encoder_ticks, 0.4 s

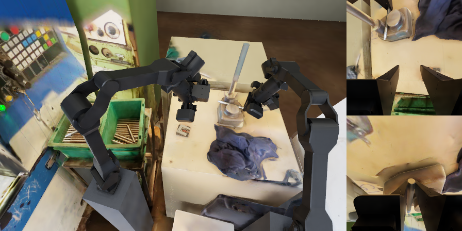R joints 15 138 124 -69 -20 110, 463 -124 55, 2 37 -93, -100 6 0, 10. L joints -33 92 74 -42 5 56, 334 83 144, 38 -34 -86, -92 -8 -37, 37. Camera -181 17 688, 62 19 -77, 29 -96 0
2217,3616,3455,1264,1816,3298,10,1678,3100,2895,1573,2102,2681,37

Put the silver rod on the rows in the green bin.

2224,3543,3441,1248,1836,3307,0,1678,3100,2895,1573,2102,2681,38
